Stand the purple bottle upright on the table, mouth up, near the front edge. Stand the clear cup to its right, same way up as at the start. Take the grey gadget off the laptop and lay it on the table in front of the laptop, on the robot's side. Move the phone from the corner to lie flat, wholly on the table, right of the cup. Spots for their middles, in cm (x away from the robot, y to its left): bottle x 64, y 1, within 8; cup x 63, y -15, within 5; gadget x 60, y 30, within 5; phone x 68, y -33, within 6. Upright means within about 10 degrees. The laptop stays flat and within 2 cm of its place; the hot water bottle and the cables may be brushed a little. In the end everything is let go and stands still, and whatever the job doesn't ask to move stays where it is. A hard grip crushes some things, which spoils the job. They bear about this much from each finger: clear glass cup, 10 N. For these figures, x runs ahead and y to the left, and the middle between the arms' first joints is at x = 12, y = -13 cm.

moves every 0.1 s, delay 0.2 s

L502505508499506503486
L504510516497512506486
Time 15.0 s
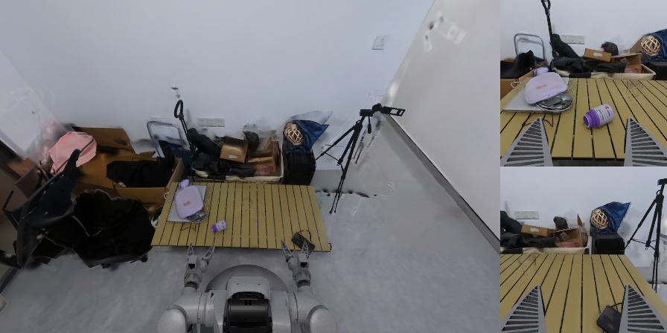C548 R571783362500532595600501500119e550737199 L442790359501537593600499499119e456737200

L510518535495524510493e425557537
L513524548494533514500e397566564
L515523557495537516500
L513522557495536516500
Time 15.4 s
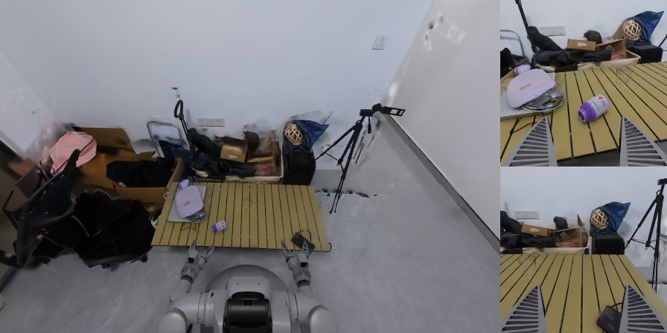C548 R571783362500532595600501500119e550737199 L443796364513543589598506483103e445747205

L510523556494536517500
L507524556494536518500
L502515546497528515500
L496505536499519511500
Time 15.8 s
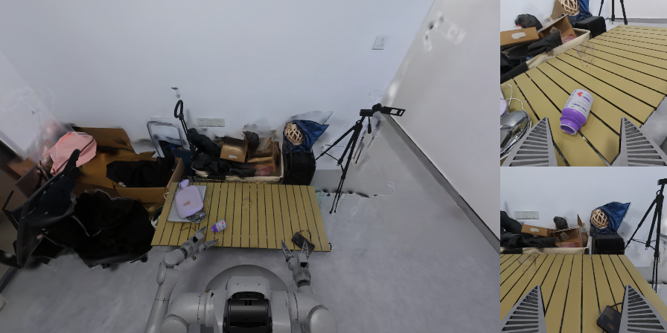C548 R571783362500532595600501500119e550737199 L451810385547560565569521431103e404761244

L498500519500509505500
L497496510501503502500
L500498502
hold
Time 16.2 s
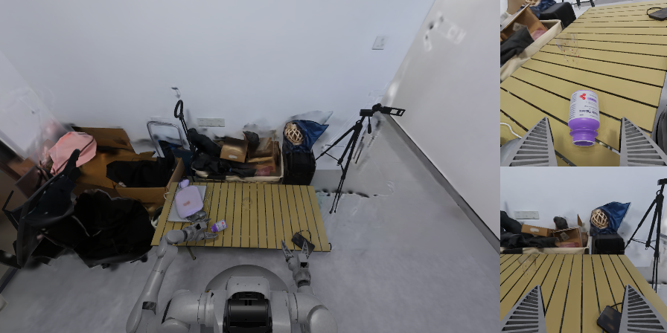C548 R571783362500532595600501500119e550737199 L450814396553567552548526417103e391755269

hold
L502500499
hold
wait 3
L502506503499500500490
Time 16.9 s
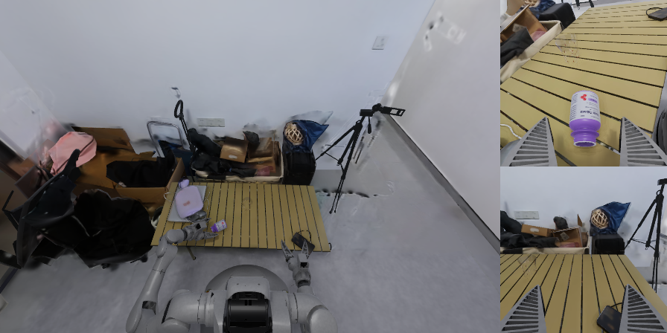C548 R571783362500532595600501500119e550737199 L451814397553567552548526416103e391755269

L505512506499500500490
L507520513500500500493
L509528518
L507527519501500500500
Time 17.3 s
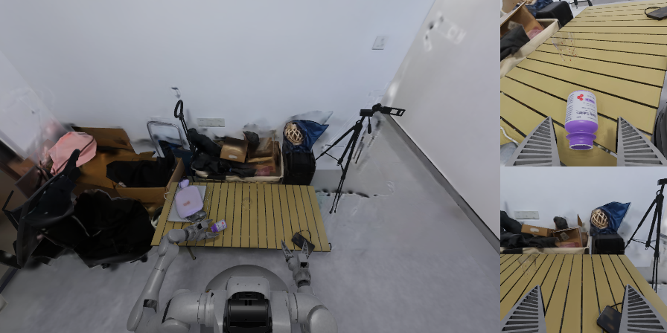C548 R571783362500532595600501500119e550737199 L453818397554568550547525415093e392756272

L505522518
L502514514
L501508509
L499503505501500501492
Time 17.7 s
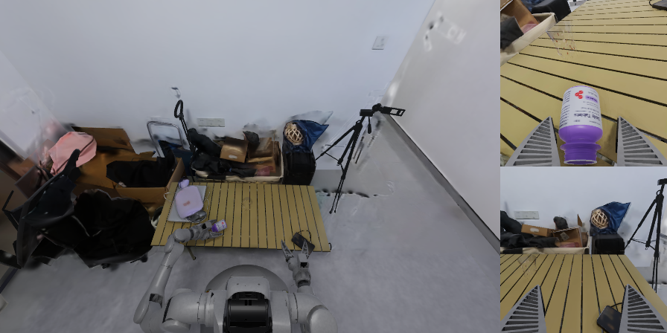C548 R571783362500532595600501500119e550737199 L457828403555568549547524415093e394759277

L498501503501500501492
L497500503501500501487
L497501502500499501492
L497500502500499501484
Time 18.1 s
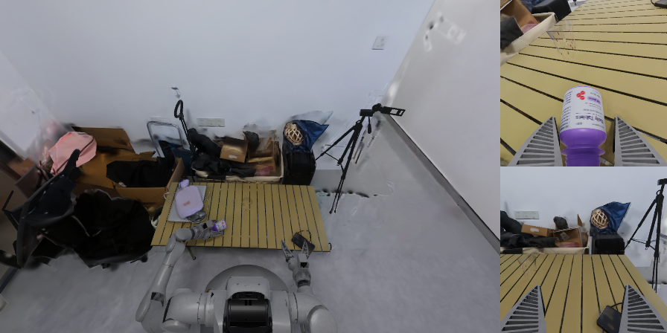C548 R571783362500532595600501500119e550737199 L458829404555567550546525415083e395760279

L498500501500500501488
L499498501501500501493
L499498500501500500494
L499495500500500500494
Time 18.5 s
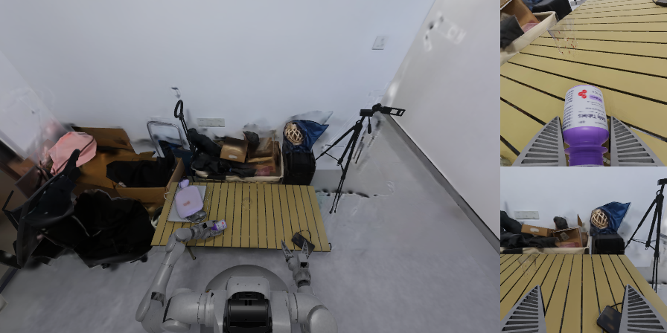C548 R571783362500532595600501500119e550737199 L457829404554568550547525415071e395760279

L500492500500500500504
L500484500
L500479500
L501483499
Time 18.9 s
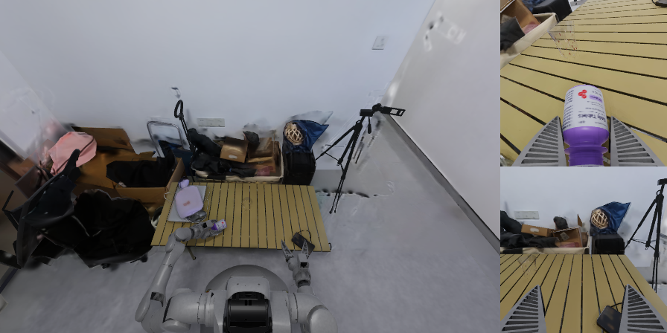C548 R571783362500532595600501500119e550737199 L457827404554567550546526415071e395759278

L501487500
L501492500
L501496500
L501498499
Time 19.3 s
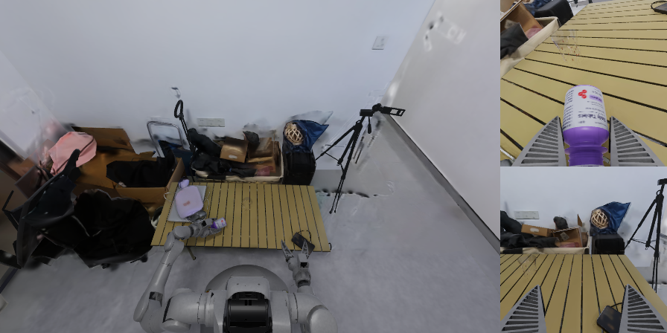C548 R571783362500532595600501500119e550737199 L457822404554568550546526415071e394758278

L501498499
L501498499
hold
hold
hold
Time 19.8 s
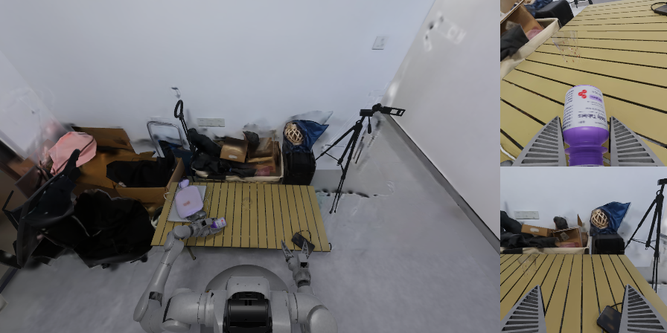C548 R571783362500532595600501500119e550737199 L457821405554567550546526415071e394758279

hold
L501499500503505504500
L502498500506510509500
L503496500513519517500
L504492500518526523500
L505491500520529525500
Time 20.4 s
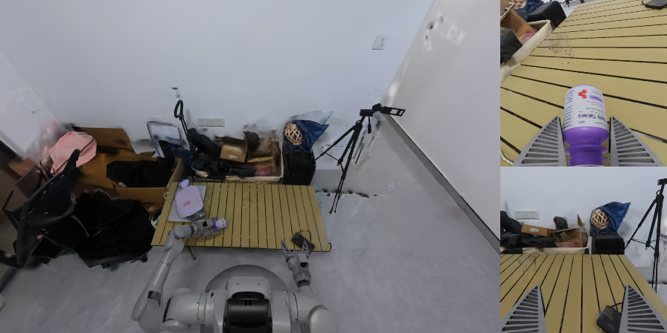C548 R571783362500532595600501500119e550737199 L458820404554569549535534413071e392755280

L504491501520529525500
L505490501521529526500
L505489501521530526500
L507491500520531526500
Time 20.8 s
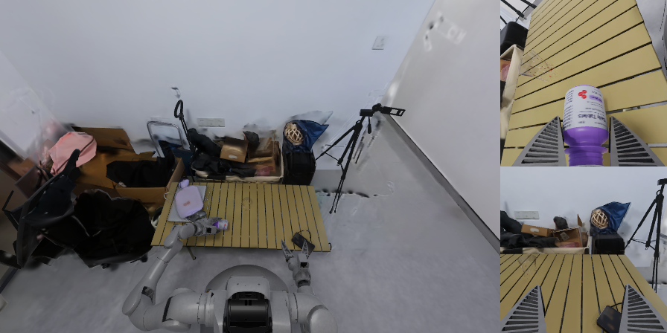C548 R571783362500532595600501500119e550737199 L460818403549573547492558419071e387747283

L506492501520530526500
L506494501521530525500
L506497500521531525500
L507501498520531526500
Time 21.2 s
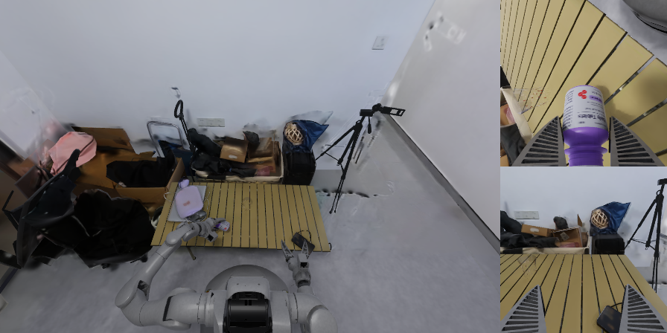C548 R571783362500532595600501500119e550737199 L463816403542576550436563457071e383737288

L507500499520530526500
L508499500519530525500
L508500499519530525500
L508501500518527523500e501501502
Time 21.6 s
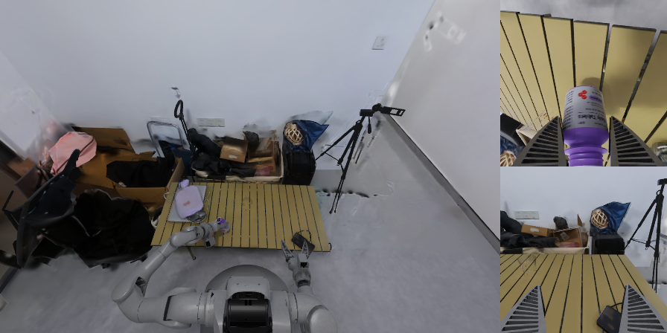C548 R571783362500532595600501500119e550737199 L465816402536575555408539507071e382731291

L509504498516525521500e501504500
L513513495510516513500
L514519495505508506500
L509513499502503502500
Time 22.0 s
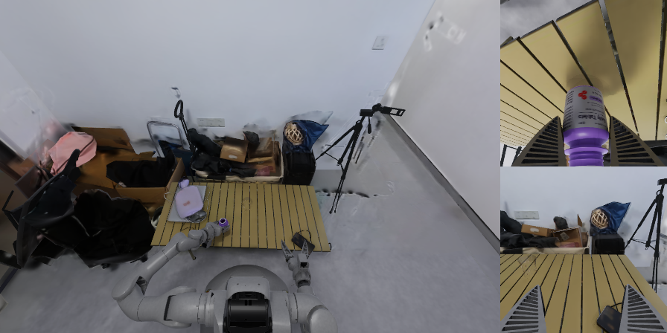C548 R571783362500532595600501500119e550737199 L467817403534572560410506543071e382730293

L505507501
L500503502
L500502501
hold
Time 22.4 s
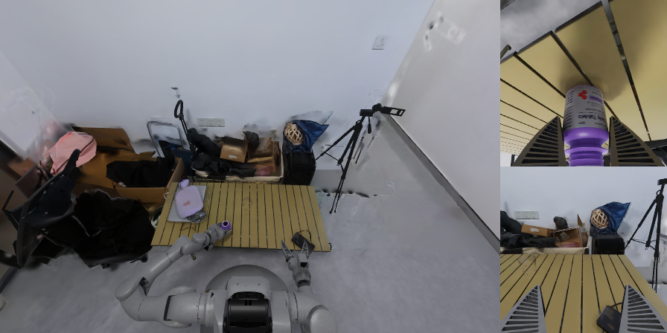C548 R571783362500532595600501500119e550737199 L471823401534572561413500550071e383734294

hold
L500503501500501500529
L500505501500501500529
L499502501500500500519
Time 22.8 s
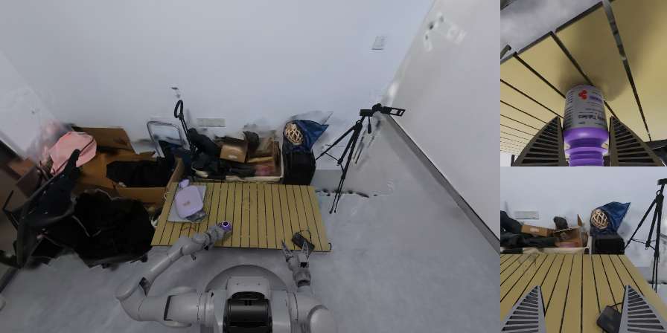C548 R571783362500532595600501500119e550737199 L471823401535572560413500550075e384734294

L499499500
L495490493
L492482486
L488478478e490474479
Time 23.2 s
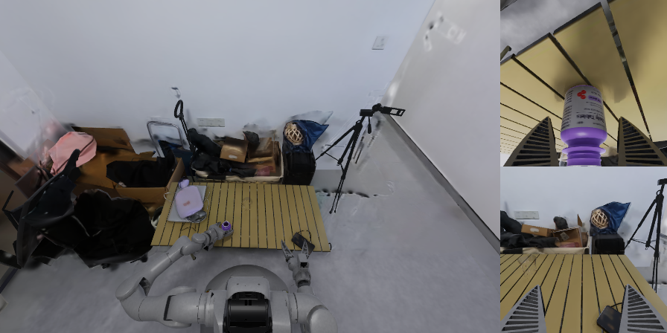C548 R571783362500532595600501500119e550737199 L471824401535572560414500550097e384735294

L486477473e490468475
L489489467
L492495469497501501500
L495499476e498500478
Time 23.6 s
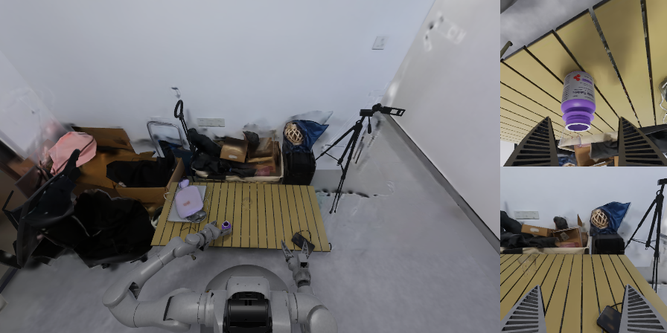C548 R571783362500532595600501500119e550737199 L465810396535570563413499549097e380724286

L498506476496501500500e499519478
L499503488
L500503495
L500502498
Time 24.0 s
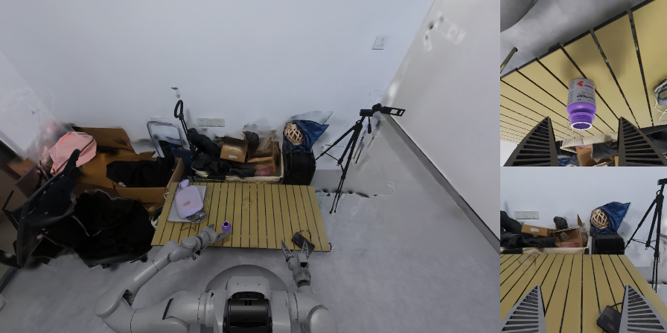C548 R571783362500532595600501500119e550737199 L463807389535571561413499550097e378720279

L500502499
hold
hold
hold
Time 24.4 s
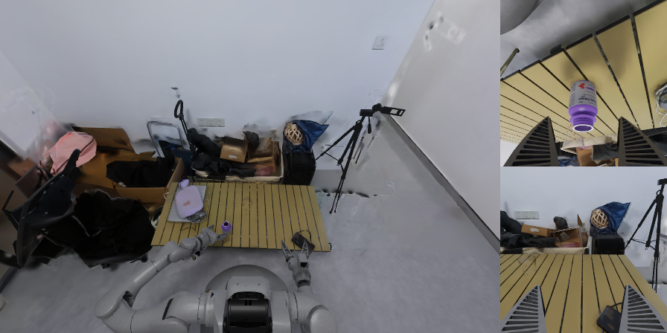C548 R571783362500532595600501500119e550737199 L463808389535572560413500550097e378721278

hold
L491498507498493499494
L483496515497487497494
L467489531495476494495e505527508
L455486541492467492500e507532518
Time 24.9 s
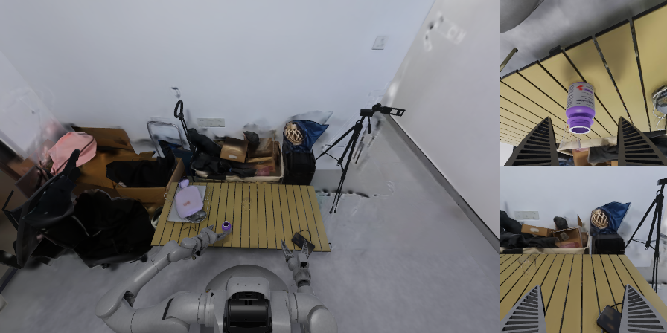C548 R571783362500532595600501500119e550737199 L461808390532573561411502545094e379723279

L458484544492462491500
L461484543493461491500
L472489535493460491500
L479495528493460491500
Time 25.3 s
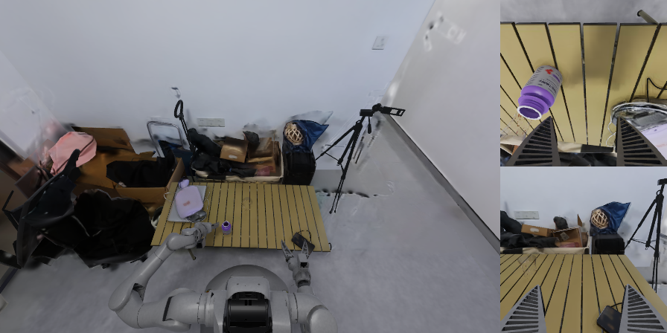C548 R571783362500532595600501500119e550737199 L445808401510579560401513499092e382732287

L492496520495470491500e500462547
L481489520497475495500e496446540
L476482522499479498500
L481482521500481497500
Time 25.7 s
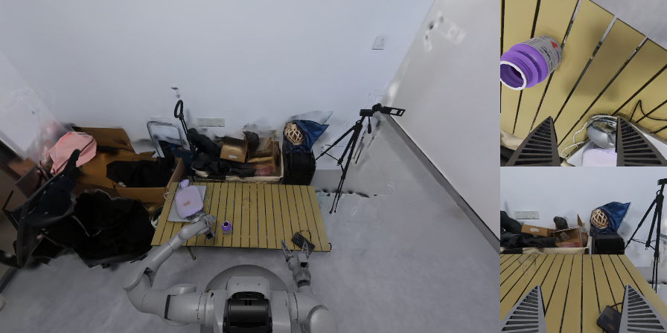C548 R571783362500532595600501500119e550737199 L440812406494587550414520454092e386732303

L483483522500479496500
L484489519498476495500
L482485527496468494500
L482486531495462492500
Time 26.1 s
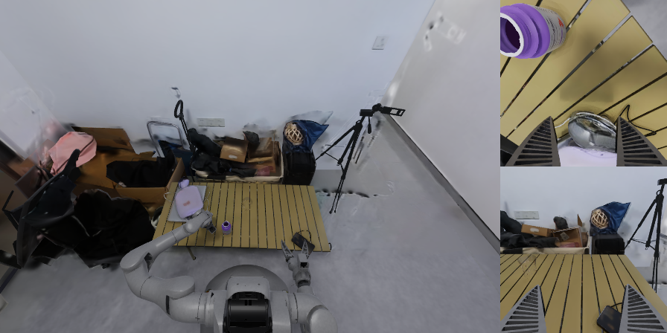C548 R571783362500532595600501500119e550737199 L434814409485590540430519431092e388717317

L482483536495459492500
L484493528493459492500e543475543
L489496521494469494500
L493496517497478495500
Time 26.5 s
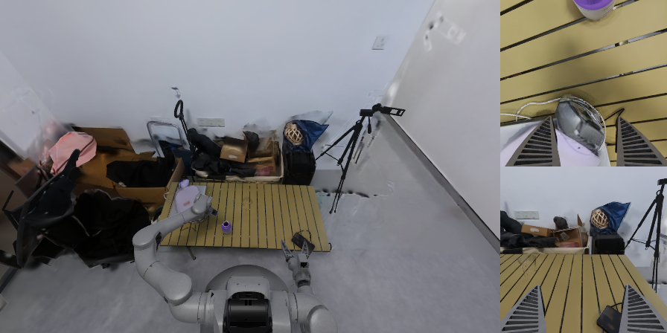C548 R571783362500532595600501500119e550737199 L426815416479596519477514404092e399705334

L498501504497489497500
L500501499498496499500e507496505
L502500498
hold
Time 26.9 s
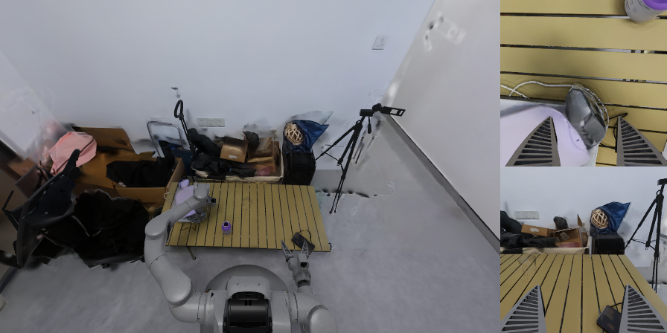C548 R571783362500532595600501500119e550737199 L423814421480597510503511401092e409702342

hold
L501501498
L501501498
hold
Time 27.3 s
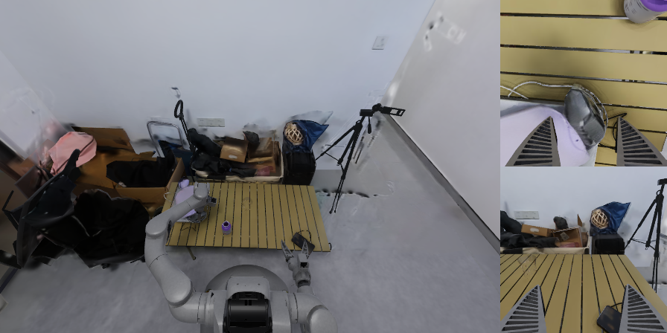C548 R571783362500532595600501500119e550737199 L423814421480598509503510401092e410701343

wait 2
L498504500
L497508501
L493517501
L492523501e504501503
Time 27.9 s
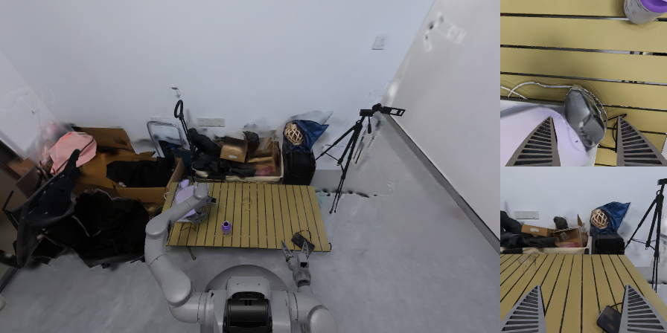C548 R571783362500532595600501500119e550737199 L423814421480598509504510401092e410702343

L492523500e505499503
L492514505
L496509504
L498509500
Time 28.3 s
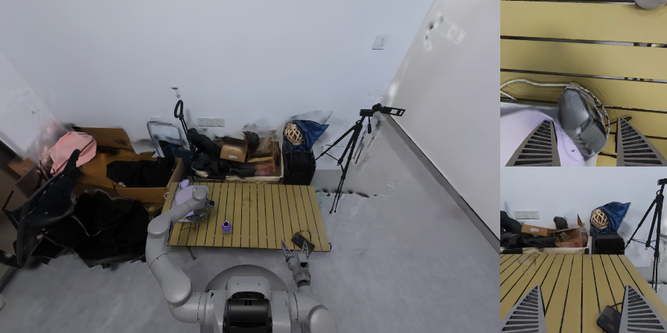C548 R571783362500532595600501500119e550737199 L420823421480598508504509401092e411703344

L500505499500501500494e502495501
L500502499501501500494e501494501
L502496503501501500489
L501498502500500500489
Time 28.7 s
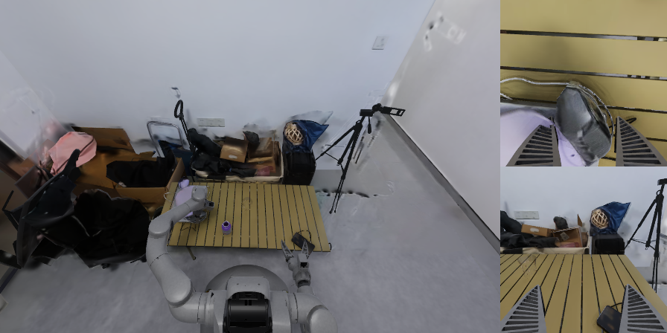C548 R571783362500532595600501500119e550737199 L418826421480598509503510401087e412703344

L500500500500500500489
L501500499500500500489
L500500499500500500494
L500500500500500500494
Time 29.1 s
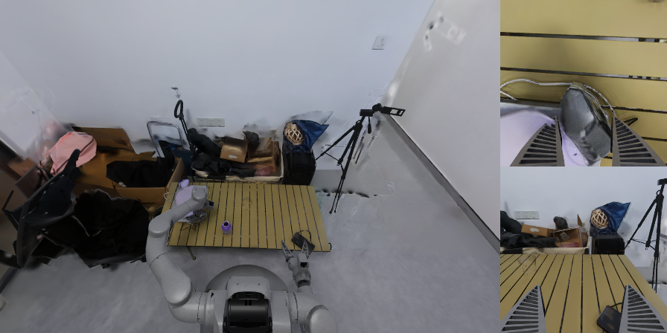C548 R571783362500532595600501500119e550737199 L419825422480598509503510401077e412702344

L500497497500500497494
L500494494499500495504
L498486488499500491500
L498480482499500488500
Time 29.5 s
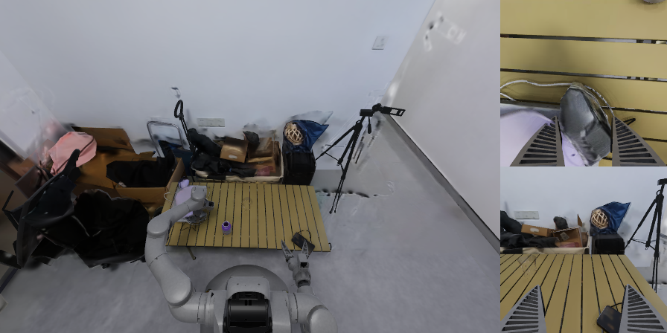C548 R571783362500532595600501500119e550737199 L419825421482598509503510401077e410702343

L492478475499499489500e466480469
L488478471500499491500e468480467
L489479481501500494500
L492484487501500496500
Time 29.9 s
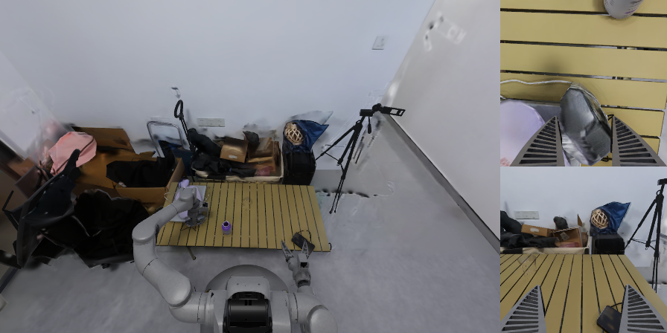C548 R571783362500532595600501500119e550737199 L419820413495600506504506400077e400698335

L496493492
L499497497
hold
hold
